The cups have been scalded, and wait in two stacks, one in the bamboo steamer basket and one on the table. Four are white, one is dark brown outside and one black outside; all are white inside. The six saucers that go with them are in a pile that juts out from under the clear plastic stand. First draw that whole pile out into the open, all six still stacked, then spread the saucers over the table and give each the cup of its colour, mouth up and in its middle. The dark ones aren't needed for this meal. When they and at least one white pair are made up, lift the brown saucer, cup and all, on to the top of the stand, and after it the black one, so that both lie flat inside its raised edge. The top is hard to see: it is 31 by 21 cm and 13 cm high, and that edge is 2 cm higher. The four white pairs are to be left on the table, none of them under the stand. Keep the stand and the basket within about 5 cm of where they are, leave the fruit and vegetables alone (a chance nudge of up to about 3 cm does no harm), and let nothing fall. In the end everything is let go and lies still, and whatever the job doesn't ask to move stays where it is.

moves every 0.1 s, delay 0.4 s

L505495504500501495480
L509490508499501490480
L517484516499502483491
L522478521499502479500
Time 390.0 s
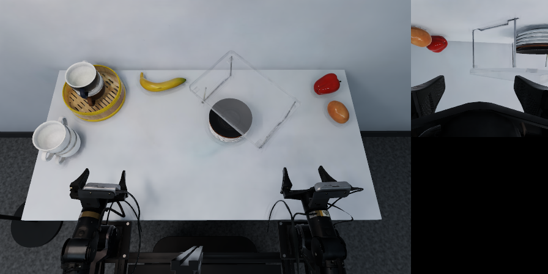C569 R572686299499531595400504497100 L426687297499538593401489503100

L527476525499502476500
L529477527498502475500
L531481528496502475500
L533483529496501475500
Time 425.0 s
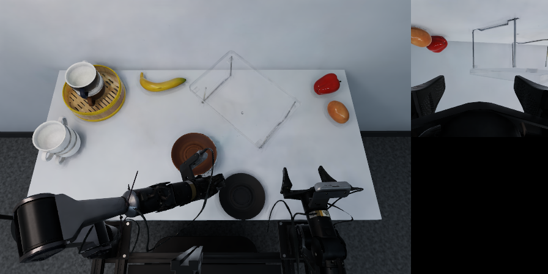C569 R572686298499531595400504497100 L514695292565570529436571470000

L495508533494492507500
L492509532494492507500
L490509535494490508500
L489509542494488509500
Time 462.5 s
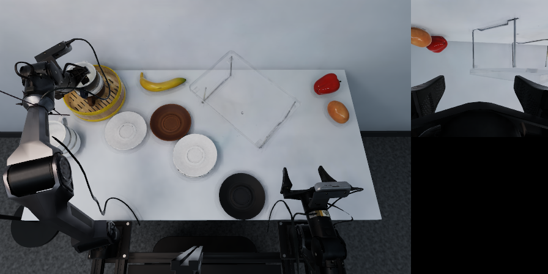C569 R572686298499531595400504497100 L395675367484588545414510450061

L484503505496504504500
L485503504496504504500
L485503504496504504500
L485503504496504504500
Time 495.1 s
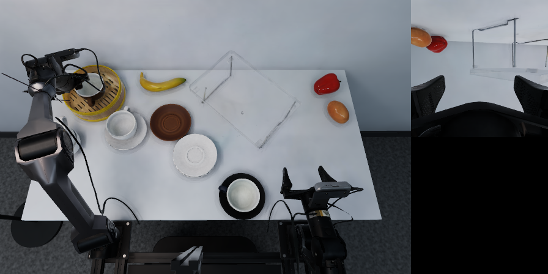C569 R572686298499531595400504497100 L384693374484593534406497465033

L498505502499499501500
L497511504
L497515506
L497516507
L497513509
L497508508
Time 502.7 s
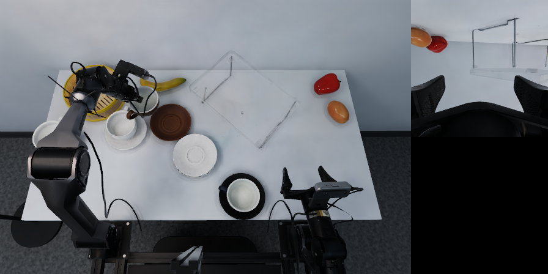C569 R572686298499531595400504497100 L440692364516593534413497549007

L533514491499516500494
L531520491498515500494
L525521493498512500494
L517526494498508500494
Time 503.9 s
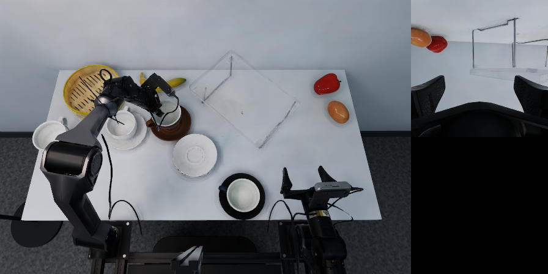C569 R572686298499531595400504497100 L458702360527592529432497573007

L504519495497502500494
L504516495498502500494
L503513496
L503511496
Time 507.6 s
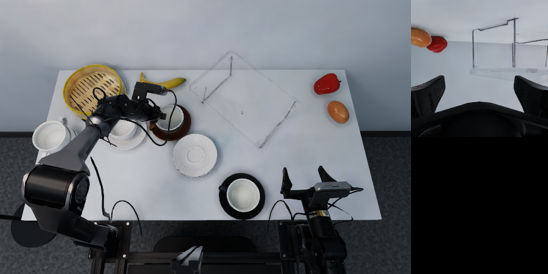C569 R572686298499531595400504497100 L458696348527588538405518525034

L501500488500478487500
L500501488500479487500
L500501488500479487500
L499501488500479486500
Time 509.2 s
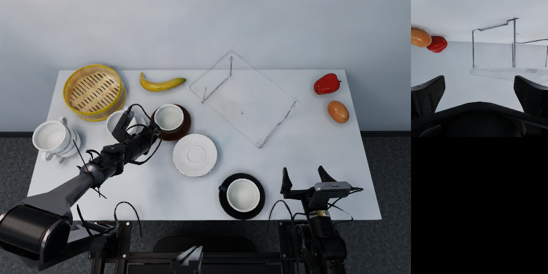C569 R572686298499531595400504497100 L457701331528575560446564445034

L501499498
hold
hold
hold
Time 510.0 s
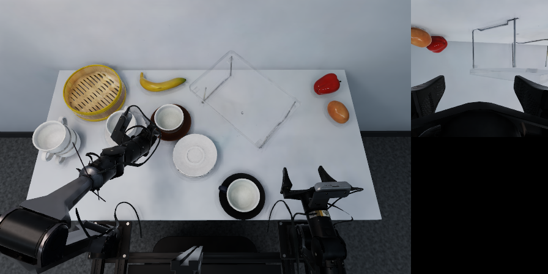C569 R572686298499531595400504497100 L457700330528575560448564444034

L499507498497483496494
L498509499497481495500
L497510499498484497500
L499511500502491496500
L499514499504493495500
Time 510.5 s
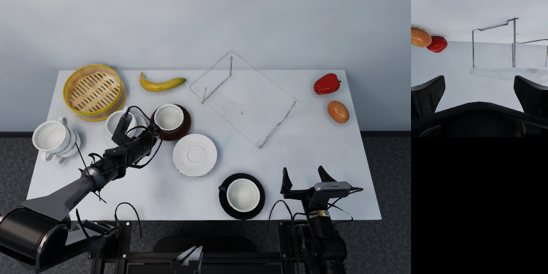C569 R572686298499531595400504497100 L458701329524576561455564437023

L500517498506496494500
L502518497506499493500
L505516497506501492500
L506510498504502494500
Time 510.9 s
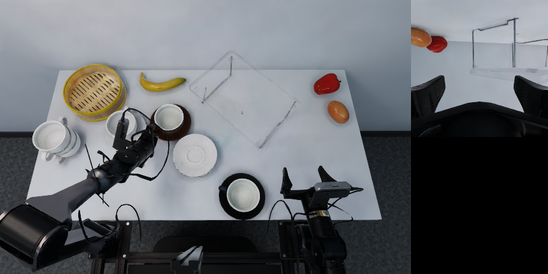C569 R572686298499531595400504497100 L457703329517575563469565431023

L504508500503503496500
L501509500503504498500
L500511499503505499500
L500511499503505499500
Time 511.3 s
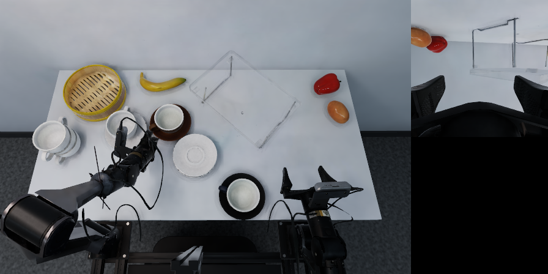C569 R572686298499531595400504497100 L458707327522570568475571434023

L500509499503504499500
L500507500502503499500
L500505500
L500504500
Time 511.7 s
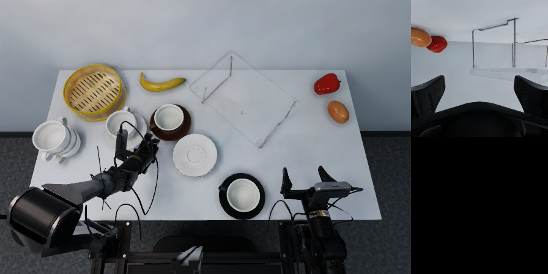C569 R572686298499531595400504497100 L458709327526567570476574437023

L499504500
L499505500
L499505500
L499503500
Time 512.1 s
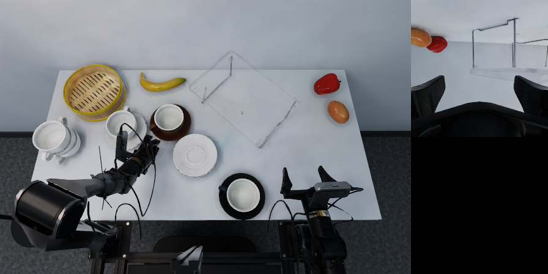C569 R572686298499531595400504497100 L458710327528565571476576440023

hold
hold
hold
hold
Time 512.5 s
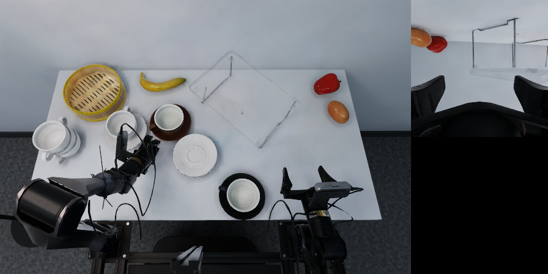C569 R572686298499531595400504497100 L458711327528565570475576439023

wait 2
L504505508
L506509515
L507507517
L508504518
L507503517
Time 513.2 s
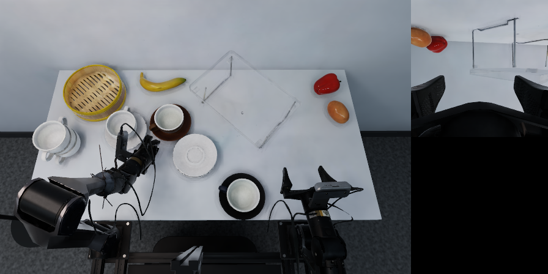C569 R572686298499531595400504497100 L458712327528566569475575439023

L507503515
L505501512
L505500510
L505500510
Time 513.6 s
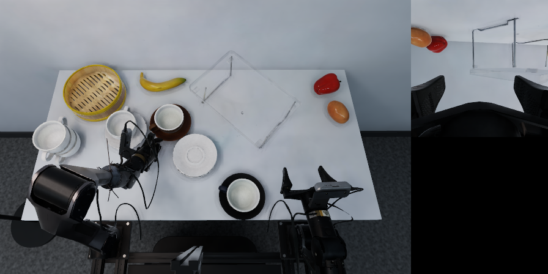C569 R572686298499531595400504497100 L460716331528567569474574438023

L505500511
L506500511
L506500511
L504499509
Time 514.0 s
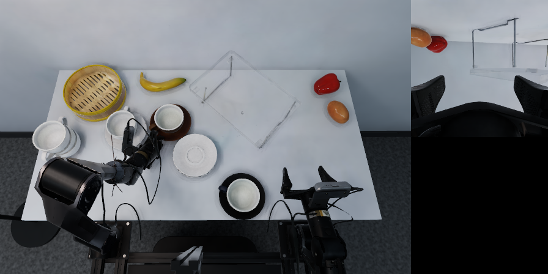C569 R572686298499531595400504497100 L461717334528567569474574438023

L503499506
L502499503
L502499503
L502499503
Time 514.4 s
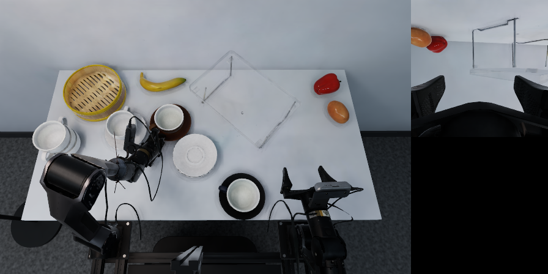C569 R572686298499531595400504497100 L462718336528566569475575439023

L502499503
L502499502
hold
hold
hold
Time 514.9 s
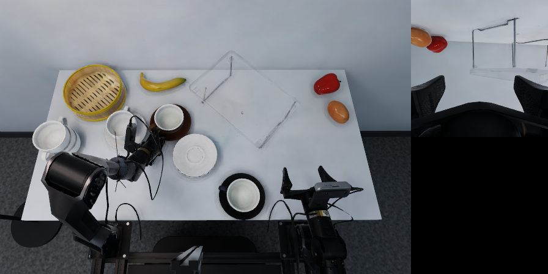C569 R572686298499531595400504497100 L462718337528566570475575439023

hold
hold
L500500500500500500478
L500500500500500500478
L500499500500500500491
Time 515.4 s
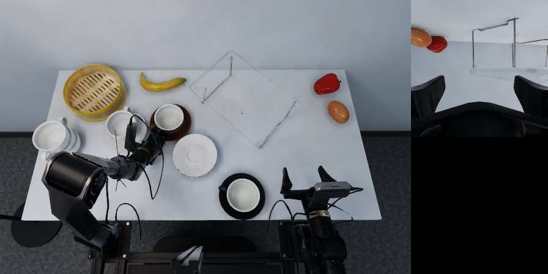C569 R572686298499531595400504497100 L462718337528566570475575439023

L498503496498499500492
L498504496498499500492
L498504496498499500492
L498504496
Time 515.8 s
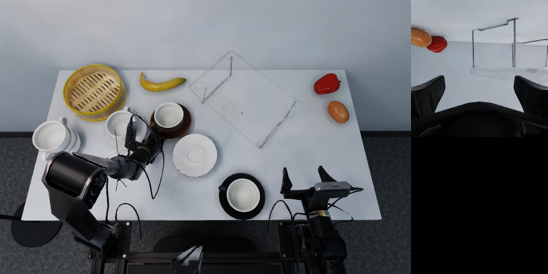C569 R572686298499531595400504497100 L463717338529564571474577441009

L498503496
L498501497503500498492
L499498498508500496492
L500493500511500495493
L500492501512500495494
L501490503512500495495
L501489504512500495500
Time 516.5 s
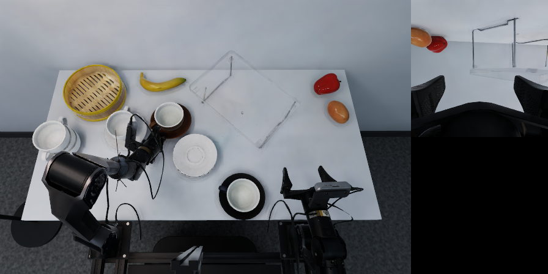C569 R572686298499531595400504497100 L463716338530561573476579444008

L502487506511500495500
L503484509512500495500
L504480510512500495497
L504475512513500495497
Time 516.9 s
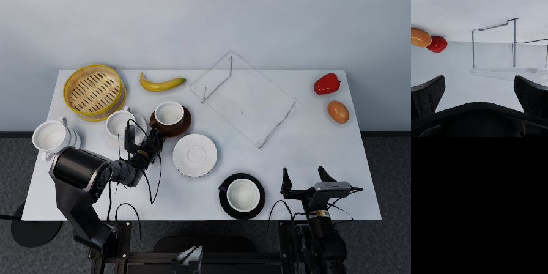C569 R572686298499531595400504497100 L463714338533551580480586453004

L505472512512501496497
L505469513513501496497
L506470513512501496497
L506470512512501497497
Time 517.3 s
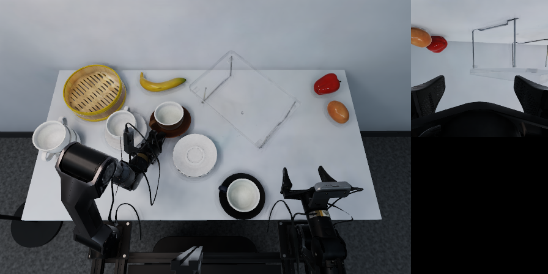C569 R572686298499531595400504497100 L462714338534547582483588456004

L506471512512501497498
L506471512512501497498
L505471513512501497498
L505471513512501497498
L505472512512501497498
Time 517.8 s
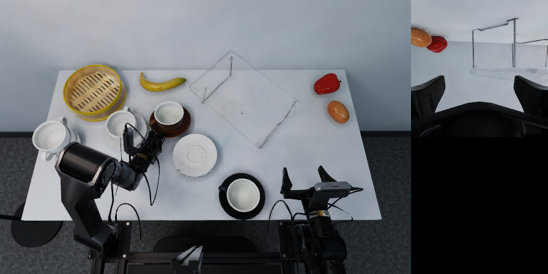C569 R572686298499531595400504497100 L462713338534547582484588456004

L506475511511501497498
L505479510510501497498
L504485508507501497498
L503490506505500498498
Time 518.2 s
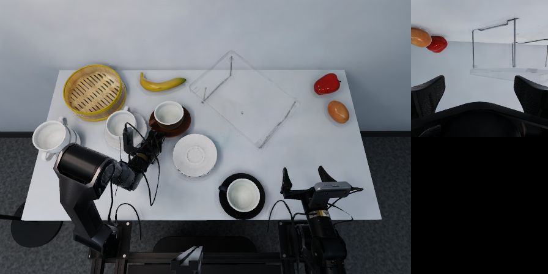C569 R572686298499531595400504497100 L463712338534546582483589457004

L502493504503500499498
L502494503503500499498
L501495502
L500496501
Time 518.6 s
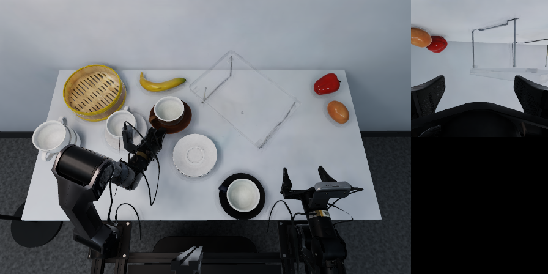C569 R572686298499531595400504497100 L464708340535540585485592463004

L500496502
L500496502
L500496501
L500496502
L501496501
L501496501
L501495501
L501495501
L501495501
L498485492503501498498
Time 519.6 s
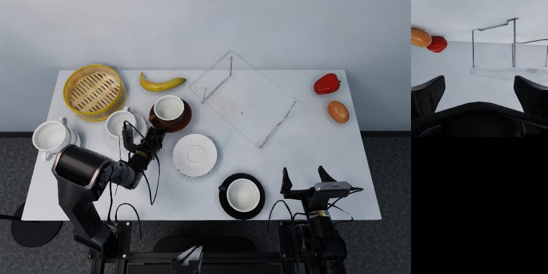C569 R572686298499531595400504497100 L463708341534540585485592463004

L494475482505501498498
L501460479505504498498
L510449482505506497498
L518447486503508498498
L521459483496509502498
L522471482490508505498
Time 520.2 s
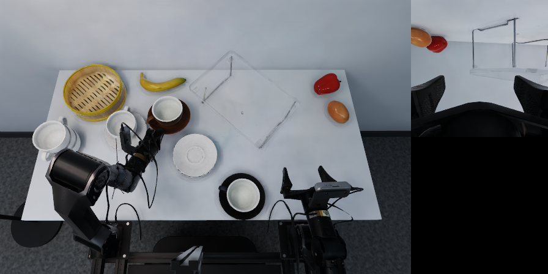C569 R572686298499531595400504497100 L462702337535536586486593466004

L521475483488508506498
L527481495488508507498
L531484507489507506498
L533497517489506507498
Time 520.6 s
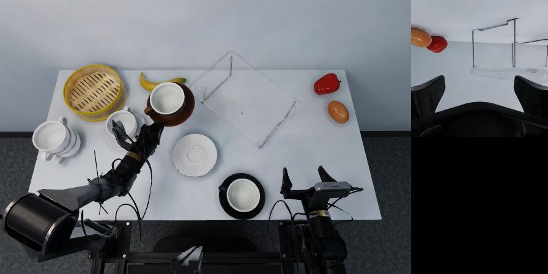C569 R572686298499531595400504497100 L469676334545520587491598482004

L532508522489505507498
L527520522488503508498
L526525522487503509498
L527525524487502509498
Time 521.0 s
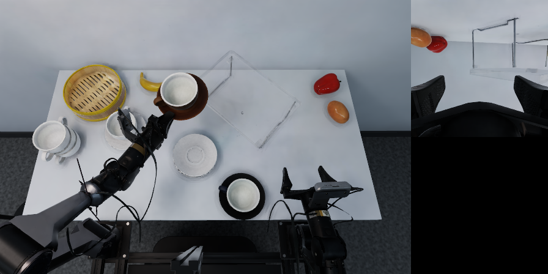C569 R572686298499531595400504497100 L479663336552519583490598484004

L525522522488502508498
L527520522489503508498
L528519523490502508498
L526519522490502507498
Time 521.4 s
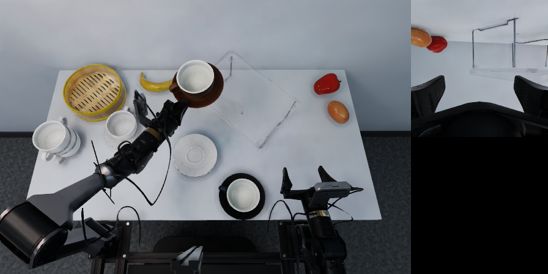C569 R572686298499531595400504497100 L489663345555521581488598482004

L527519520490502508498
L525518519489502508498
L522518516489502508498
L516517512490502508498
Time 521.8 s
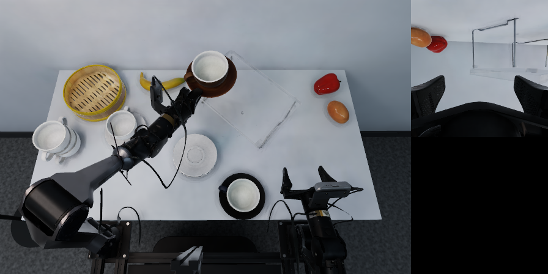C569 R572686298499531595400504497100 L500664354557522579487597482004

L513517508490501508498
L511517506490501508498
L509516505491501508498
L507515503491501507498
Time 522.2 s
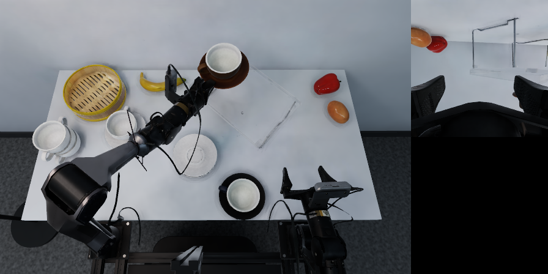C569 R572686298499531595400504497100 L508664361558524578487597480004

L505515503491500507498
L504515502491500507498
L504514501491500508498
L504514501491500508498
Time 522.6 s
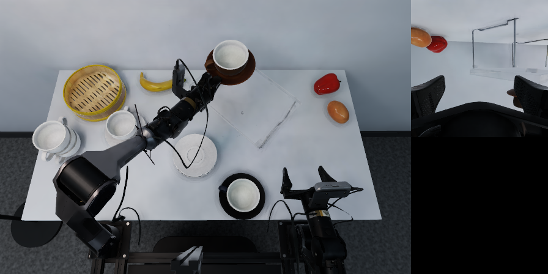C569 R572686298499531595400504497100 L512665364559524577486597480004

L502514500491500508498
L500514498491500507498
L498514497491500507498
L497514497491500507498
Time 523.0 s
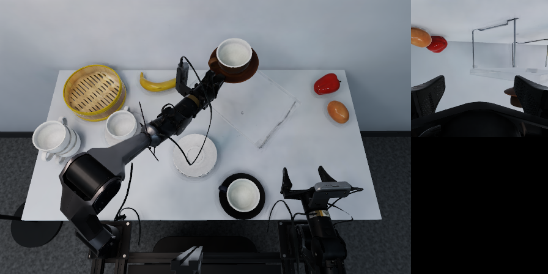C569 R572686298499531595400504497100 L515665366559525577485597480004

L497514496491500507498
L497513496491500507498
L497514496492500507498
L497513496492500506498
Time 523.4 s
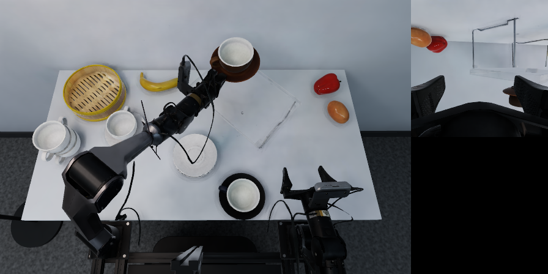C569 R572686298499531595400504497100 L515665366559525577485597480004

L497512496494500505498
L497509496495500504498
L498506497497500503498
L498503498
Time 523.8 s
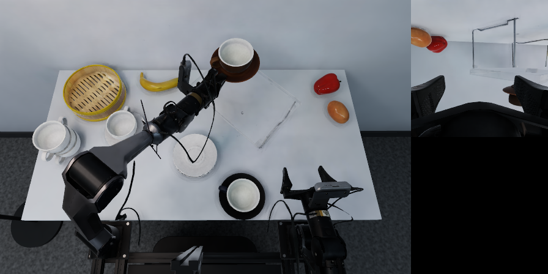C569 R572686298499531595400504497100 L515667366558529576483596476004

hold
hold
hold
hold
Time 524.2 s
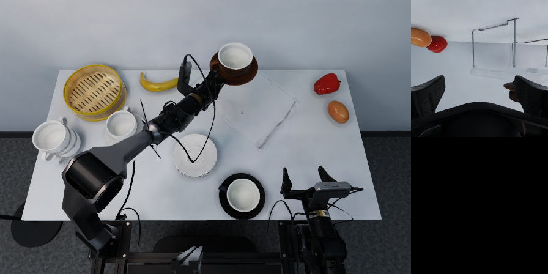C569 R572686298499531595400504497100 L515669366557535574479594472004

hold
hold
L499509498497500503498
L498516496495500505498
